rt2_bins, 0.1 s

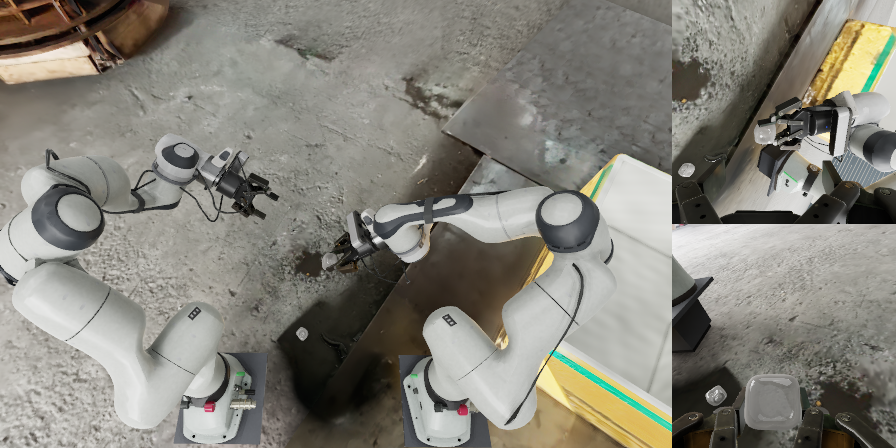R 350 0 180, -21 80 -56, 97 12 -20, 45. L 470 177 310, -33 -84 -44, 23 -52 82, 87. Camera -121 -23 1302, 48 0 -88, 1 -100 0

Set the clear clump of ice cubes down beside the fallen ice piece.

0 122 131 124 124 122 141 242 128 128 128 128 128 128 1
